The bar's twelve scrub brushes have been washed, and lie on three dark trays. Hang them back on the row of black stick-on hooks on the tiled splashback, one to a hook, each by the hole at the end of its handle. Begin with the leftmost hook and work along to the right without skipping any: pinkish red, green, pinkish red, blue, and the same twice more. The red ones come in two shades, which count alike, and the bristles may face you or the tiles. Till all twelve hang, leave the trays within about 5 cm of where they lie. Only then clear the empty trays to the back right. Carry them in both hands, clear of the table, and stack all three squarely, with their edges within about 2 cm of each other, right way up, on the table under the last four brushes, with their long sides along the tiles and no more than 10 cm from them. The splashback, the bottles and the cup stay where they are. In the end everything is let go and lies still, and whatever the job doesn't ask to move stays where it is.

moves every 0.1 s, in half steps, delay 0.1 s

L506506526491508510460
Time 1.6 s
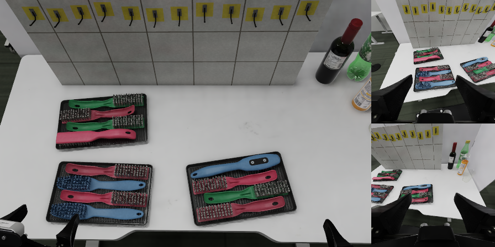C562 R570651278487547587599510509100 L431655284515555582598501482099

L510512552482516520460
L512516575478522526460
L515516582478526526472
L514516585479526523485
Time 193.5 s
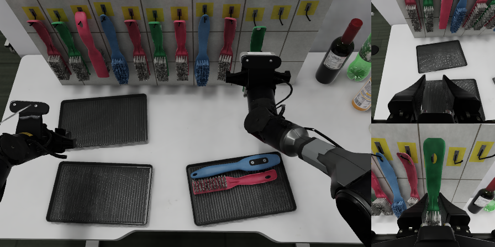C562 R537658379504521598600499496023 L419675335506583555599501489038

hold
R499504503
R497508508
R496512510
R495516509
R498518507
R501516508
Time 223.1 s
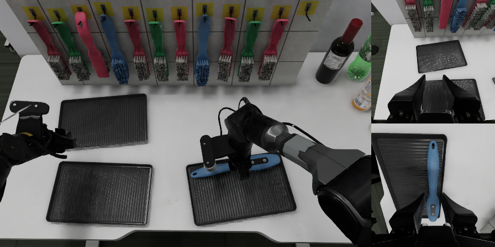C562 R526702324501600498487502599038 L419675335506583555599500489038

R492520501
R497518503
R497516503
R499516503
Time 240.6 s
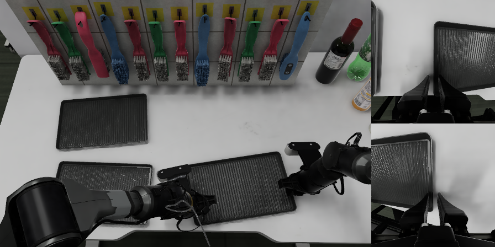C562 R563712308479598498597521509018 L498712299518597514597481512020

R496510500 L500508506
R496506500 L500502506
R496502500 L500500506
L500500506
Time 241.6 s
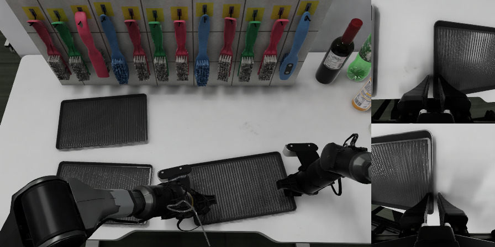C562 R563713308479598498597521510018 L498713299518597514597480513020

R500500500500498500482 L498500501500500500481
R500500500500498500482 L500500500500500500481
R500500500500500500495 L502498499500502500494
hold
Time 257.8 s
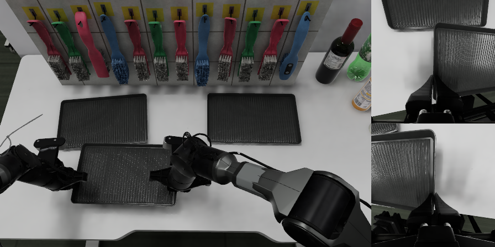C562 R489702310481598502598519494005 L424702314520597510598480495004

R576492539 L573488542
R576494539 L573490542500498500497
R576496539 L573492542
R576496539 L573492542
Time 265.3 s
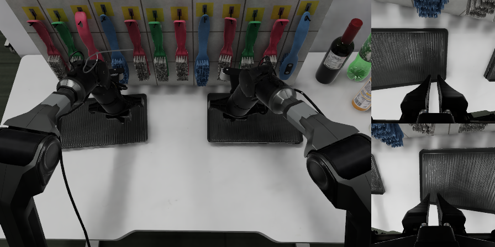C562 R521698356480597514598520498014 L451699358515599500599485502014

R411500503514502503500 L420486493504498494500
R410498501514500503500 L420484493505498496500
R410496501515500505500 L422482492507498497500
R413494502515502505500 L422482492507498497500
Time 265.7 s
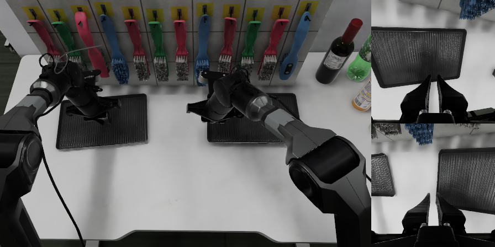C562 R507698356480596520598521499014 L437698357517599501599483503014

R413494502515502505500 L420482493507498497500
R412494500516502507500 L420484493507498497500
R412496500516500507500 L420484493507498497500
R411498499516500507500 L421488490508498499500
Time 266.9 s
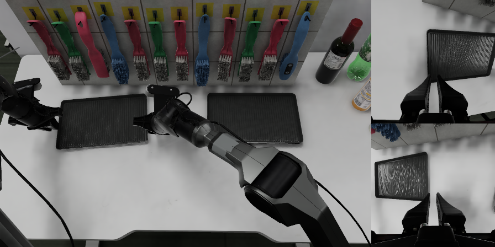C562 R472701353472588537596529503014 L401699353518598509598482505014

R467504498506498504500 L483516494
R477504501504498505500 L492516497
R486508501 L499516498
R491512504 L504518499
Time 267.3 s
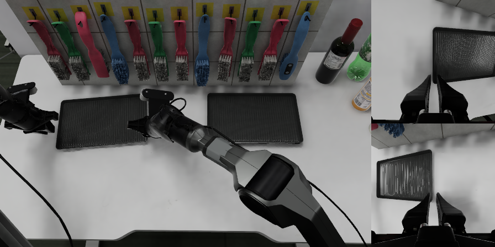C562 R469703352470587539595531504014 L398702352518598511598481505014

R492516501 L504518499
R496522500 L504518499
R497518499 L504512499
R499512498 L504506499
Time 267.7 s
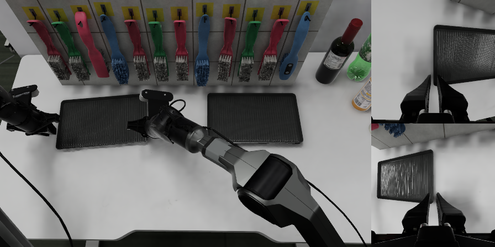C562 R468704353469586540595532504014 L398704352518598511598481505014

R499508498 L504502499
R497506499
R497504499
hold
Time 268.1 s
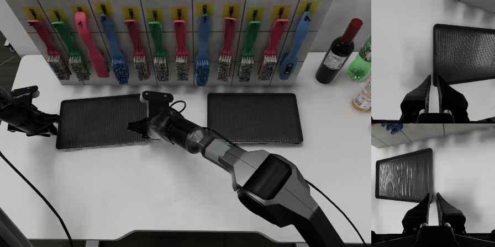C562 R468705353469586539595532504014 L398705352519598511598480505014

hold
hold
hold
hold
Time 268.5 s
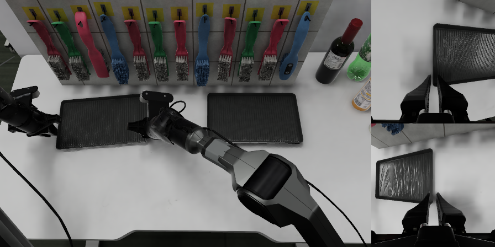C562 R468706353469586540595532505014 L399705351519598511598480506014

hold
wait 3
R494512500499500498504 L499510509503498501505
R489520500 L500520515504498500505
R489518500 L500522515
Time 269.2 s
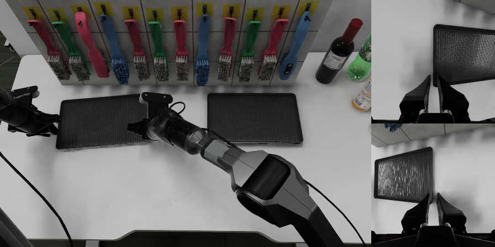C562 R467707353469587539595531505016 L398706352519597512598480506016

R491512506 L504524511
R492506512501502502500 L507522506
R493504516 L507520506
R496498512 L506514504
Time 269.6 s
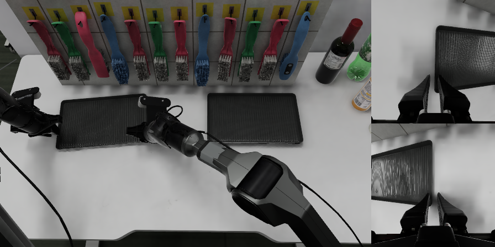C562 R466711352470587539595531505017 L398709354519597513598480507018

R496500512 L508514503
R494500513 L510516503
R494502513 L510518503
R496502512 L510520503
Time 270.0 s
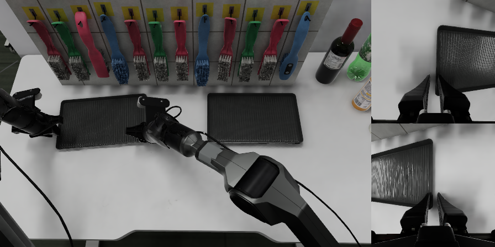C562 R465713353470587539595531505017 L398711354519597514598480507018

R498500512 L510514503
R499498509 L509508501
R502498506 L509506501
R503500503 L507504502
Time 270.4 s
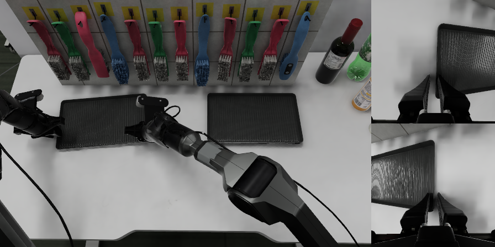C562 R464713354469586540595532505017 L398712354519597513598480507018

R503500503 L507504502
R503500503 L507504502
L507502502
hold
hold
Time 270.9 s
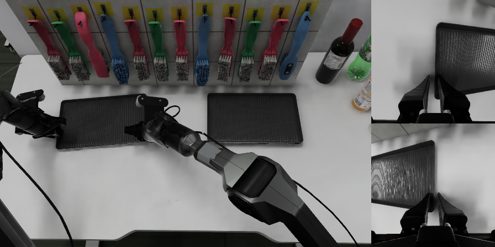C562 R464713354469586540595532505017 L399713354519597513598480507018

hold
hold
hold
R500500500500502500483 L498500501501500502483
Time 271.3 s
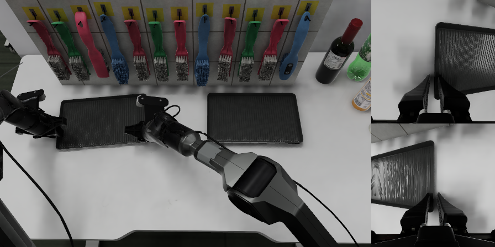C562 R465713354469587539595531505017 L399713354519597513598480507018

R500500500500500500483 L500500500501500502483
L500500500500500500495
L496500500
L496500500
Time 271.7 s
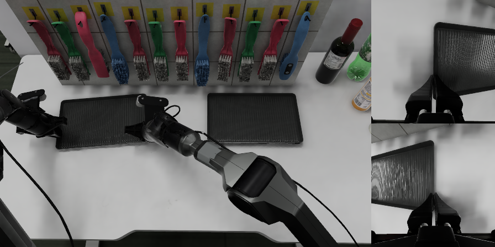C562 R464713354469587539595531505003 L400713354519597513598480506004

hold
R500484500 L498486501
R500468500 L498470501
R518450497 L516452496
R532432494 L531434496
R556438489501502502497 L549436494
R570452487 L565450489
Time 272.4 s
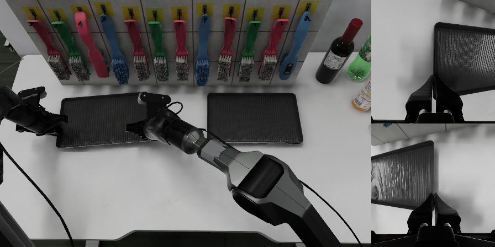C562 R468707353470587539595531504003 L403708353520597512598479506004

R576468485 L573464488
R577474487 L573470488503500501497
R577478489503502503497 L574474490
R577480489 L574476492
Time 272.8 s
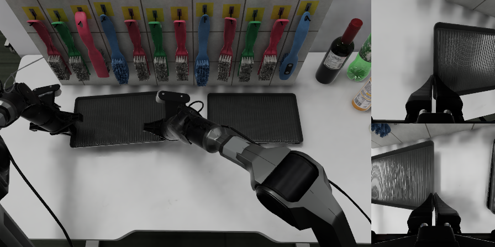C562 R481703350471588538595530503003 L416703351520597511598479505004

R577482489 L574478492505500502497
R578484491505502502497 L575480494
R578484491 L575482494
R581486492 L574482497503500501497
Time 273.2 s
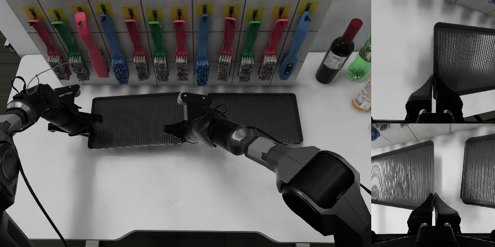C562 R494701347471588539595531501003 L429701349520597511598479504004

R579486493503502501497 L576484496
R580486494 L575484498
R580486496 L575484500504500500497
R581488498 L575484500
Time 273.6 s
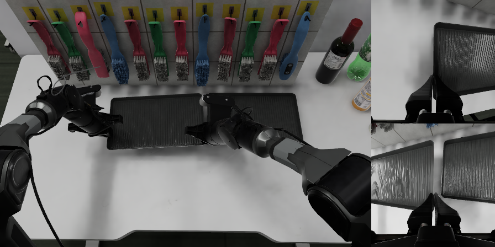C562 R508700345472588538595530500003 L443701348520597510598479503004

R580488501505502502497 L575482505
R581486503507502502497 L575482509
R581488504505502502497 L576484513
R582492506 L577488515504502500497
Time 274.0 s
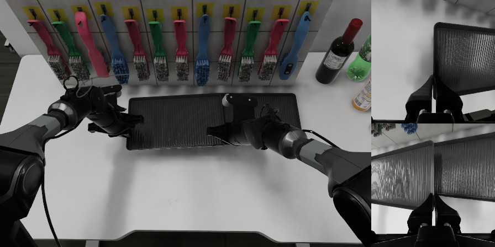C562 R521699344472588539595530500003 L456699347520597511598479503004

R583494504503502501497 L577492515
R581494504 L577492515
R581494504504502500497 L575490516
R581496504 L575492516503502501497
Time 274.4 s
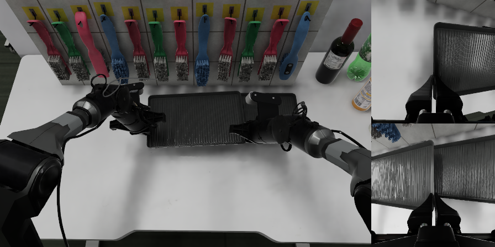C562 R535698345472587540595531499003 L470699349521597511598479502004

R581498504503504501497 L576494517
R579498505 L576494517
R580498507 L573496516499502503497
R578498508 L573496516
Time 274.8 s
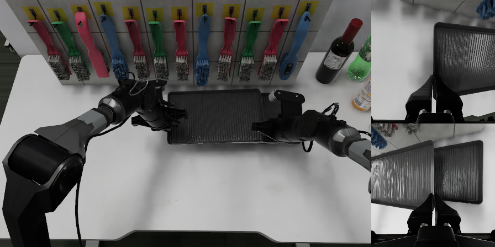C562 R549698347472587541595531498003 L484699351521597512598479500004

R578500508502502499498 L574498518
R576502508 L571500517501500502497
R575504511 L571504517
R569508511 L564506515
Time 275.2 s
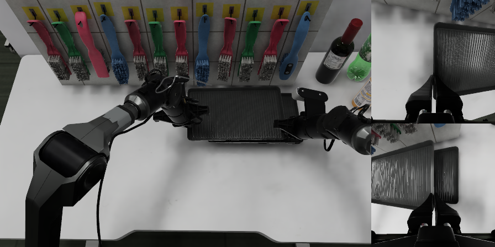C562 R563699348473587541595531496003 L498700354521597512598479498004

R547506511 L542504514
R537510511 L530508512
R530512512 L523512510
R528514511 L521512511
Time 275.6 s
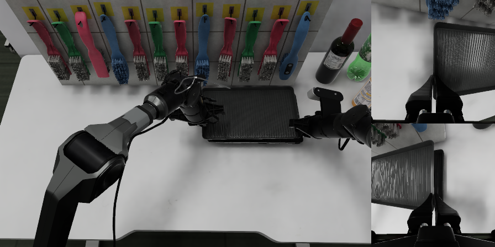C562 R572701349473587542595531496003 L507702355521597512598479497004

R523512508 L516512509
R516508509 L510508509
R507508508 L501508508
R502510506 L496510506
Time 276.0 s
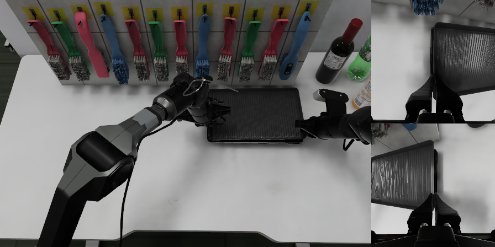C562 R576704350473587541595531496003 L511705356521597512598479497004

R498508505 L493508505
R498508505 L493508505
R497508503 L494510507
R499508503 L494510507
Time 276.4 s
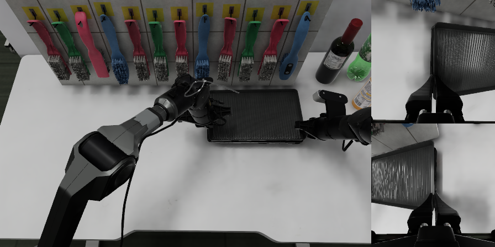C562 R576706350472587541595532496003 L511706356521597511598480498004

R499508503 L494512507
R499506503 L493510505
L493506503
L493504503
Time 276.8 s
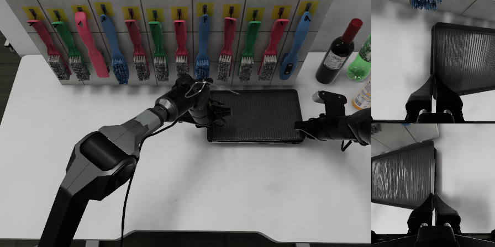C562 R576707351472587541595532497003 L511708356521597512598479498004

L493504503
L493504503
L493504503
L493502503
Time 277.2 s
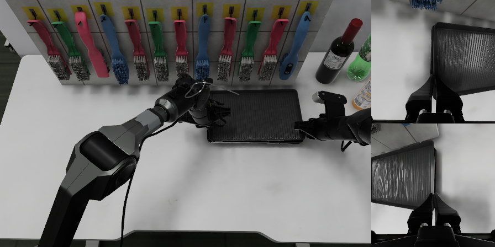C562 R576707351472587541595532497003 L511708356521597512598479498004

L494502502
L496502501
hold
R502500499499500498514 L497502499498500501514
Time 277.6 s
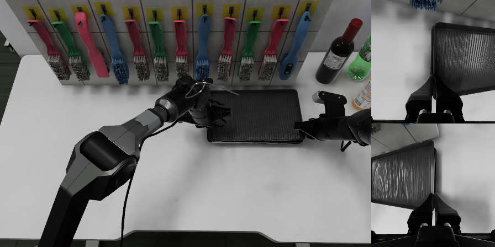C562 R576707351472587542595532497003 L511708357520597512598480498004

R502500499499500498511 L497502499498500501510
R502500499500500500506 L499500498498502501506
hold
L502496499
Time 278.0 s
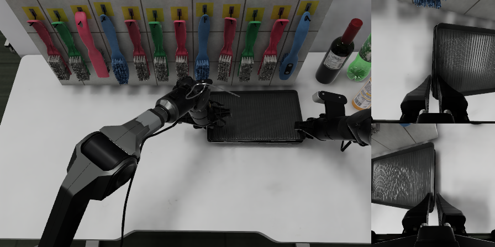C562 R576707351473587542595531496014 L510709356519597512598481499013

L503494501
R504478488 L497470499
R510458477 L493448494
R516442464502504499500 L488428485503500497500
